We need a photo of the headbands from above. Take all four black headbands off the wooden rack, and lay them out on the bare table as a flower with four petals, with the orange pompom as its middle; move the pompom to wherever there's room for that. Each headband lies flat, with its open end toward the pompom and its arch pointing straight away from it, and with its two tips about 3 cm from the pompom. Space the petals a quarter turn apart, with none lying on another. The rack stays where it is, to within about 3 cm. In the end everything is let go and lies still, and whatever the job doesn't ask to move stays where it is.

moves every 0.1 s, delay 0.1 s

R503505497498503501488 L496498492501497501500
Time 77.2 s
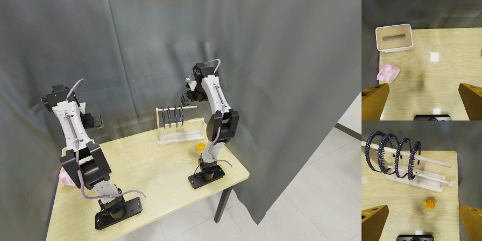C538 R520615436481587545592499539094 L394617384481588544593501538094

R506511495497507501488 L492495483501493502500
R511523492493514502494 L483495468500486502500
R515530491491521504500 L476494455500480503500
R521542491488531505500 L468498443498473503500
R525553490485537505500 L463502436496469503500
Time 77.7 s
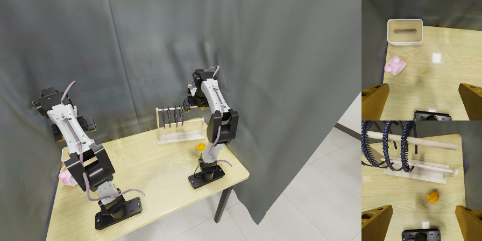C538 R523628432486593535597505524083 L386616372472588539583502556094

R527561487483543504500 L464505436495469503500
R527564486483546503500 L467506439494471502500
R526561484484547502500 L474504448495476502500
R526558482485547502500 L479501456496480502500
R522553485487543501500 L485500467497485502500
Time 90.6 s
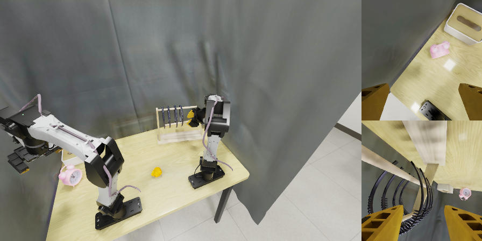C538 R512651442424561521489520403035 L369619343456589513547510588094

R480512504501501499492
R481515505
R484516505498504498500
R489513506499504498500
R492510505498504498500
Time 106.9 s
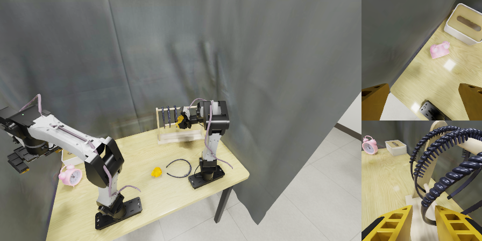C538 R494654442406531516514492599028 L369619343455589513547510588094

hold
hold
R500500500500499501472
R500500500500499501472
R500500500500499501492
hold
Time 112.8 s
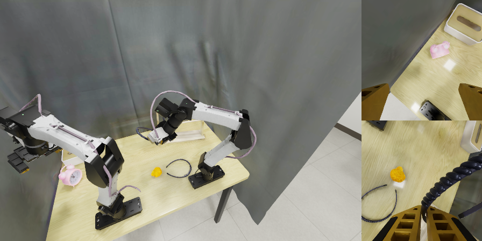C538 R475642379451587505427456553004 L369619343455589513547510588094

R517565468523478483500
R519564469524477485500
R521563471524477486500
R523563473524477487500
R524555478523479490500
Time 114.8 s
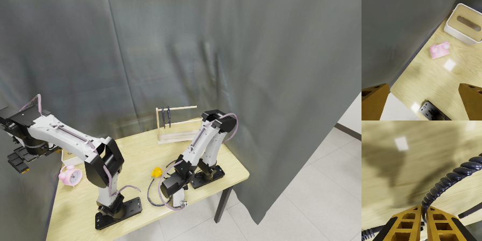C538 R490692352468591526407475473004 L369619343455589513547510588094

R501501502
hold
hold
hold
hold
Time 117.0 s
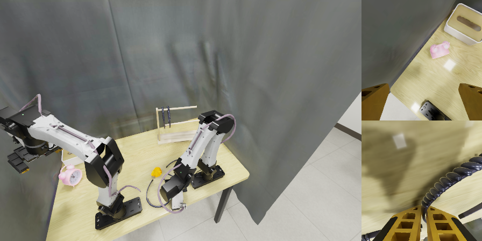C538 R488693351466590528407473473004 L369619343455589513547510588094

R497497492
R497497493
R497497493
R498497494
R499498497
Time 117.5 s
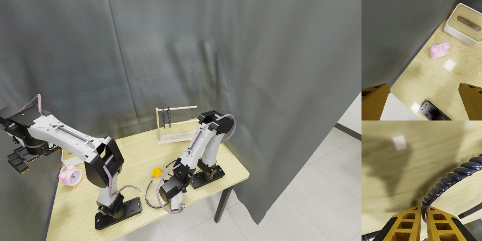C538 R488692349466590526407473474004 L369619343455589513547510588094

hold
hold
hold
hold
R499497499500500501525
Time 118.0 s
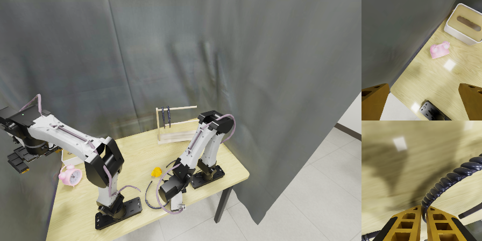C538 R488692349467591525407473474004 L369619343455589513547510588094

R498494499499500502525
R497489498499500503513
R496484498498500503500
R493478499496502504500
R492475501495503505500
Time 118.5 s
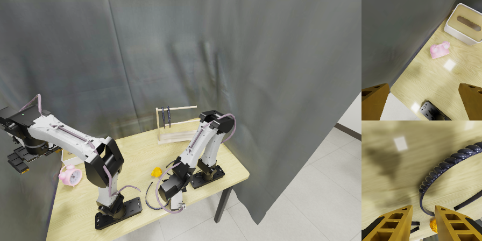C538 R487689348467591525407473474028 L369619343455589513547510588094

R490478506492507505500
R488481511490510504500
R485484517487513504500
R483485520484515505500
R482484524482516506500
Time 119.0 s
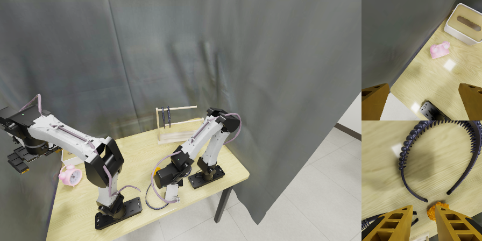C538 R483682355466592520406466495028 L369619343455589513547510588094

R480482524480516508500
R481479526478518510500
R482476529476519511500
R485476532476519512500
R488478533477519512500
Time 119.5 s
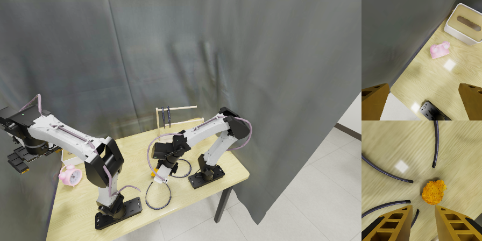C538 R477675370461592508416461537028 L369619343455589513547510588094

R493481533478517512500
R495482534479517513500
R498482536481516515500
R499481537483516516500
R502479538484515518500
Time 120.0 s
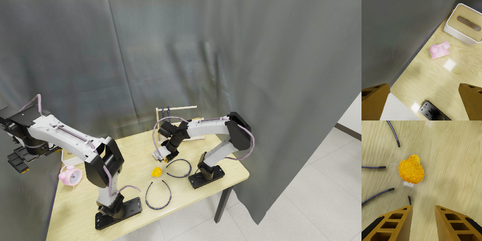C538 R478671388451587500440467573028 L369619343455589513547510588094

R503478539485515519500
R506478540486515521500
R509479540486515522500
R514483539487516523500
R517485538489516524500
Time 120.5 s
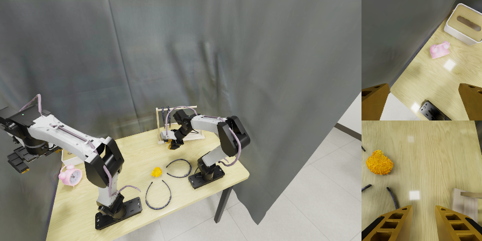C538 R485666407434575503475475594028 L369619343455589513547510588094

R515483540489514527500
R513483542487512528500
R507478542489508529500
R501469545493506529500
R497467538496503526500
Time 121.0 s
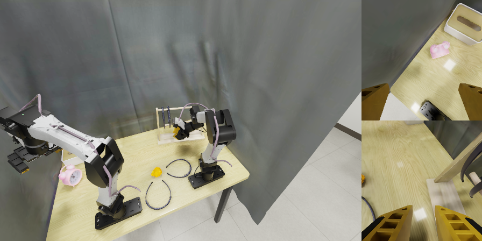C538 R491661428415552511504486599028 L369619343455589513547510588094

R495471530495501522500
R493478520496500517500
R492482515497500514500
R491488509497500510500
R489492505497500508500
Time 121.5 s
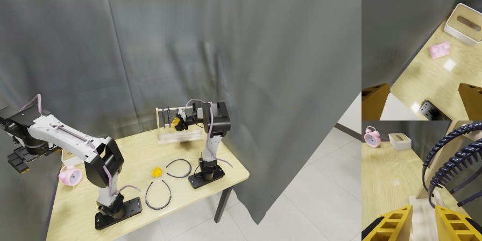C538 R488654439407535513509488599028 L369619343455589513547510588094

R488496502497499505500
R487501498495499504500
R489504497495499503500
R491504497496500502500
R494506495496500501500
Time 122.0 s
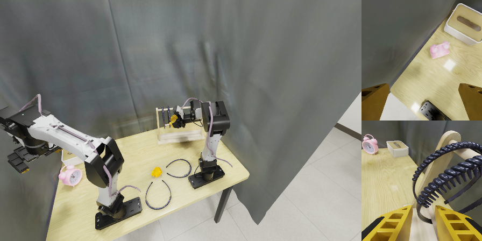C538 R484651442406530513510487599028 L369619343455589513547510588094

R497508494496500501500
R499510494496500500500
R500510494496500500500
R500510494497500500500
R500510494497500500500
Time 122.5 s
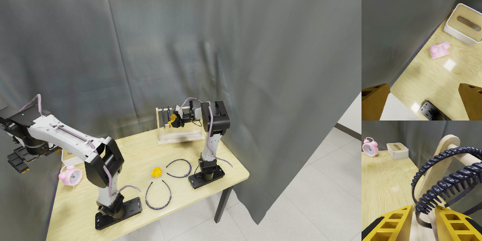C538 R483652442405530513510488599028 L369619343455589513547510588094

R500508495
R500504497
hold
hold
hold
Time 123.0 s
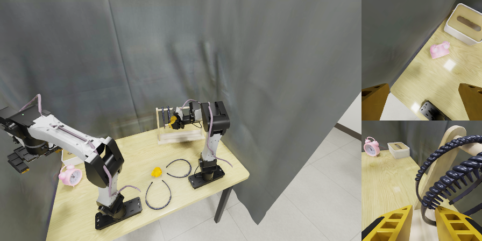C538 R483653440405530513510490599028 L369619343455589513547510588094

R500500500500500500472
R500500500500500500472
R500500500500500500492
hold
hold
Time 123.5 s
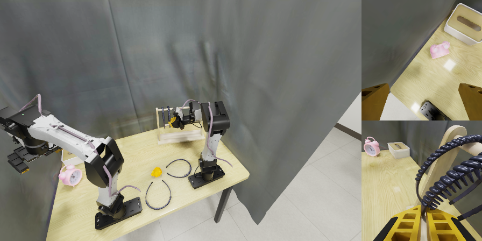C538 R483654440405530513510491599003 L369619343455589513547510588094

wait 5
R500497500499500499507
R500493499
R500490498497500499500
R500487498497500499500
R500485497497500499500
R500484497498500499500
R500481496499500499500
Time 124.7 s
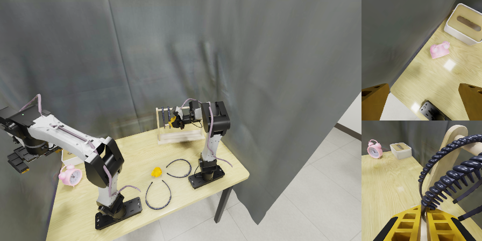C538 R483652438406532510510498600004 L369619343455589513547510588094

R501480495499501500500
R501477495500501500500
R501474495500501500500
R500471498
R500469501503501500500
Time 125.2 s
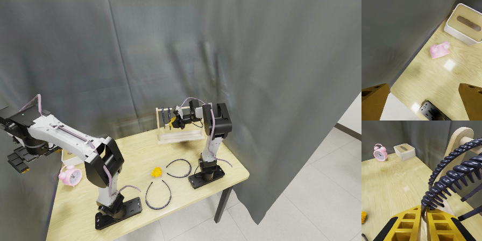C538 R484649434406534507510506599004 L369619343455589513547510588094

R499467506503501500500
R499466509503501500500
R498460513504501500500
R498456515504500500500
R497450517505500500500
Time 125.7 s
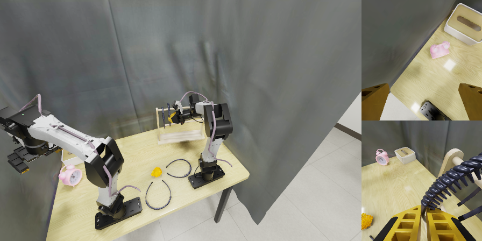C538 R484639437407535507511508599004 L369619343455589513547510588094

R497448519504500500500
R498451516504500500500
R498456514504500501500
R499462511504500501500
R499465510504500500500
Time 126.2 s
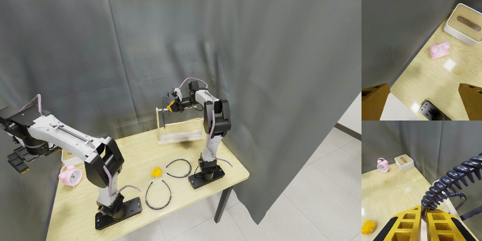C538 R482623442407535508511507599004 L369619343455589513547510588094

R496465507503500500500
R493465505504499500500
R484460499502499499500
R477456495501499498500
R467451488498499497500
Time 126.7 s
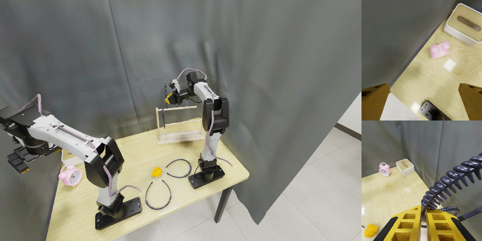C538 R477610443407536505508506599004 L369619343455589513547510588094

R462450484496500496500
R457463480492502494500
R456476478488504492500
R452503476483507485500
R448523477480510480500
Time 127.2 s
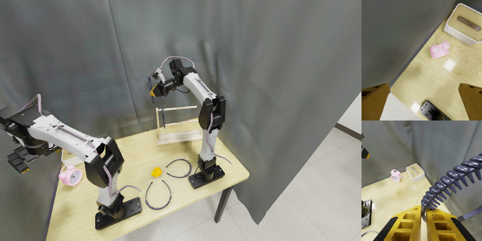C538 R457598431410544495503516599004 L369619343455589513547510588094

R451544481478515474500
R457556486479519469500
R470565490482522466500
R478568493485524465500
R486568491488525465500
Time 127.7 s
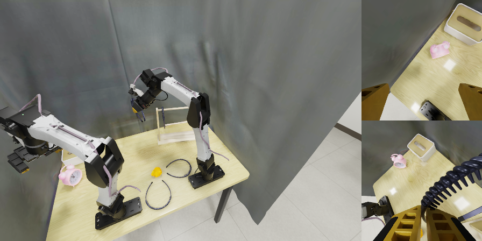C538 R438624418437576486528539588004 L369619343455589513547510588094

R488567489490526465500
R493567485491527465500
R497567484493529465500
R507568486495531464500
R513568489497532463500
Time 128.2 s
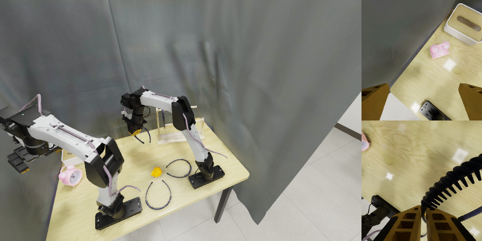C538 R435657406480596482568527568004 L369619343455589513547510588094

R522565494499533463500
R526563497500533462500
R526552500502529468500
R523544502504525473500
R516531503505518482500
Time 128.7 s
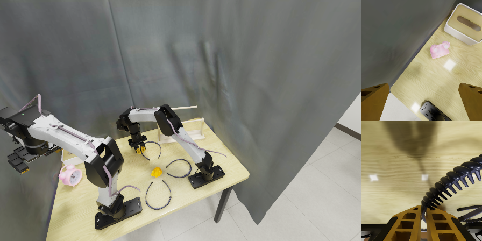C538 R445683401520595477592490538004 L369619343455589513547510588094

R513527503505513487500
R509522503504507493500
R505518504504504496500
R503511504504502497500
R504506504503500497500
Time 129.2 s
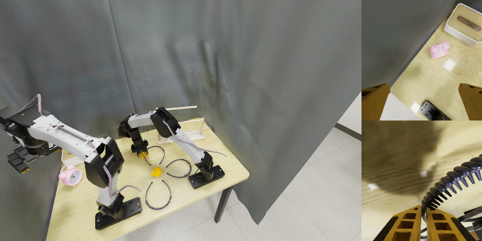C538 R447690401526594476594481527004 L369619343455589513547510588094

R504504504502500497500
R504504504502499498500
R503504504502499498500
R504504504502499498500
R503503504
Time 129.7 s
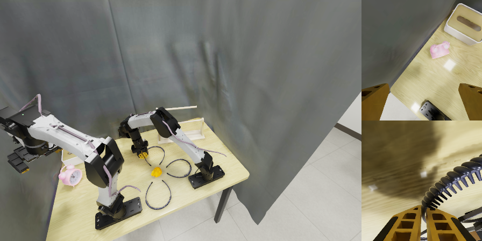C538 R448691401527594477594480526004 L369619343455589513547510588094

R502502503
R501501502
hold
hold
hold
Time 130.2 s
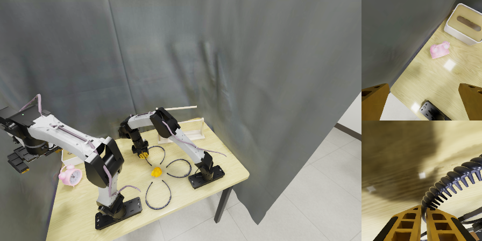C538 R448692401528594479594478527004 L369619343455589513547510588094

R499497501500500501525
R498494501500500501525
R497484502501500502514
R496474503502500504500
R495454507502498510500
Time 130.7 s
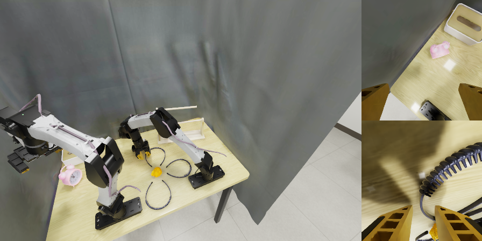C538 R449691401529593478594477527028 L369619343455589513547510588094

R494436511503496517500
R496418517504489529500
R502410523504483537500
R512415524504475542500
R518426521505468543500
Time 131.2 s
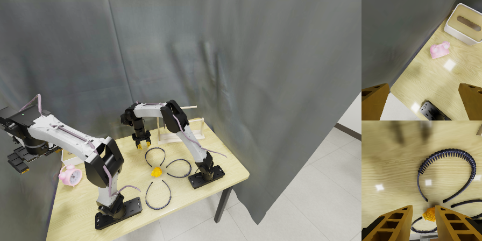C538 R449667409500599487593505537028 L369619343455589513547510588094

R520435511508462541500
R519439503512459541500
R521443493517461537500
R525446487520465534500
R534460488522470528500
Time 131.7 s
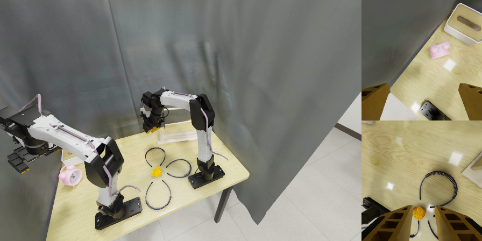C538 R459647414457590494560533572028 L369619343455589513547510588094

R542473492524475524500
R544494500523478519500
R542506505521480517500
R531522509518481516500
R522532510516482517500
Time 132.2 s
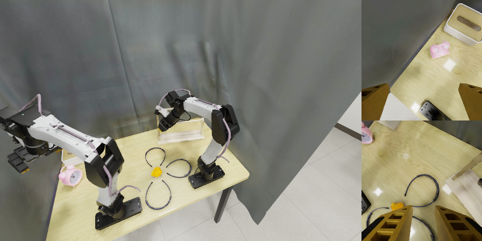C538 R477649418437577507538523590028 L369619343455589513547510588094

R513529509514483519500
R509523508513483520500
R502506514514482523500
R500497518514482524500
R497484521516482525500
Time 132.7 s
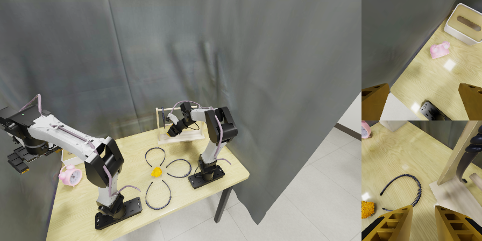C538 R482662429421561510522513597028 L369619343455589513547510588094

R495476520518482525500
R492472516517484522500
R490468514517486519500
R487468511515489516500
R486472509512492513500
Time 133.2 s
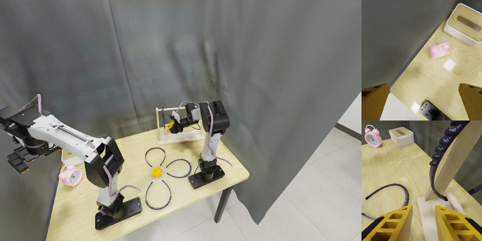C538 R480659437409541507507498600028 L369619343455589513547510588094

R485478505508494510500
R484483502504495508500
R484486498501496506500
R485488496500497505500
R490489496499497504500
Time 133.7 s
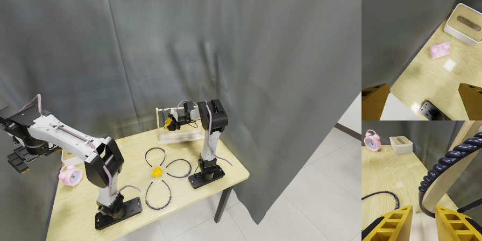C538 R476656440406534508505489599028 L369619343455589513547510588094

R495492495498498503500
R497493496498498502500
R497493496499498502500
R497493496500498502500
R497493496500498502500
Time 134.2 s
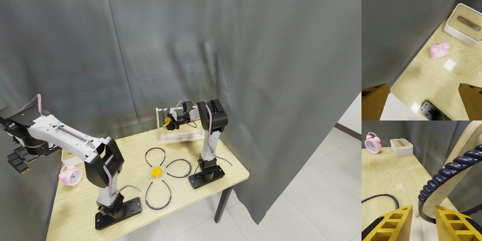C538 R475656440406534508505490599028 L369619343455589513547510588094

R498493497500498502500
R499493497
R499493498
R499494498
R499495499
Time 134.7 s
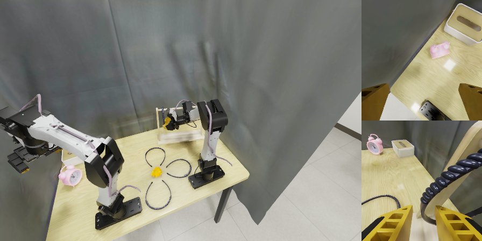C538 R474655439406533506504491600028 L369619343455589513547510588094

R500495500
R500495500
R500496501
R500496501
R500498502
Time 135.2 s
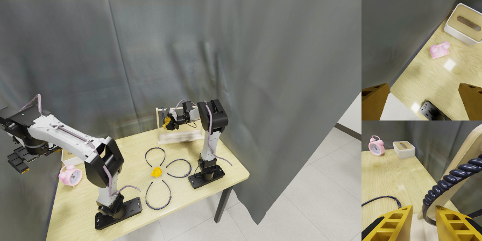C538 R474655438406532506503491600028 L369619343455589513547510588094

R500498502
R500498502
hold
hold
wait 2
R500501500500500500472
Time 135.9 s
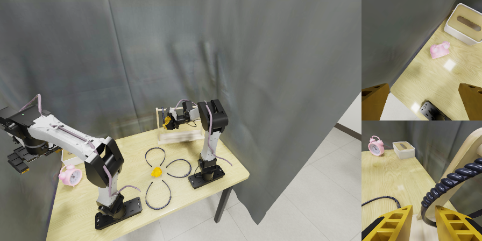C538 R474654439405532506503490599028 L369619343455589513547510588094

R500501500500500500472
R500501500500500500492
hold
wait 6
R500491497498501501507
R500482494496502502500
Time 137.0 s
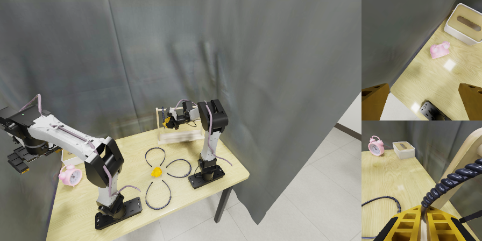C538 R474654439405532506503491600003 L369619343455589513547510588094

R500477489493503502500
R499478486491503503500
R498484486490504503500
R499489487489505502500
R499493489489505501500
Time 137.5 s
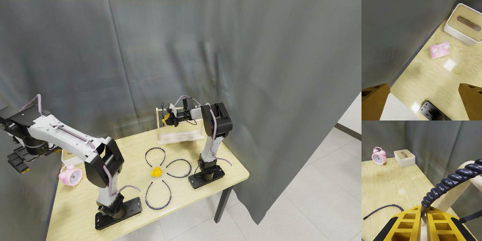C538 R474643435404527508507495600004 L369619343455589513547510588094

R499495494490505501500
R499495500491506501500
R499493504492506500500
R498483508494506500500
R497472512496505501500
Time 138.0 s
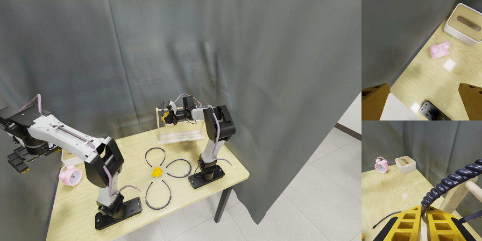C538 R473639434404526510511504599004 L369619343455589513547510588094

R496461515498505501500
R497459515498504500500
R498462515498503500500
R498465515
R498471514
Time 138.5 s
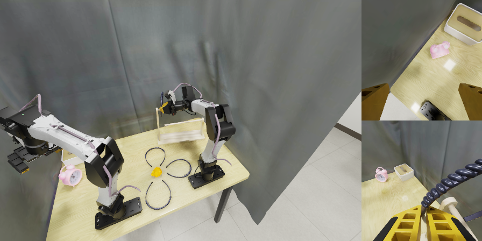C538 R471621439404524512513505599004 L369619343455589513547510588094

R499476513498502499500
R501477510499503498500
R502476506500503497500
R503474502502504496500
R504473500504505494500
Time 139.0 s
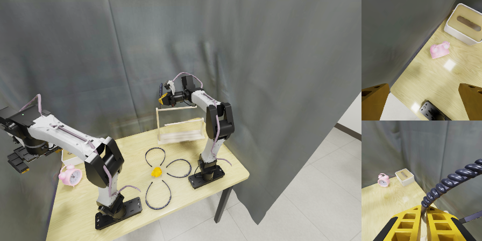C538 R472609440404526512514507599004 L369619343455589513547510588094

R504472495504505491500
R503470491506505489500
R499477485505503486500
R495488481503502483500
R484510474499498477500
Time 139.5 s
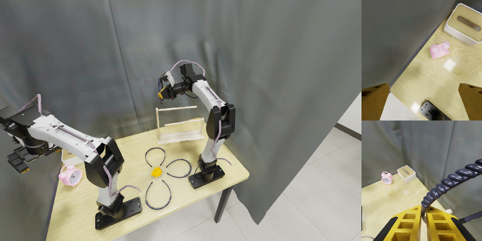C538 R472597430409540512516507598004 L369619343455589513547510588094

R475528472495496472500
R470547466493494464500
R471556463493494459500
R473564465496495457500
R476570471498497457500
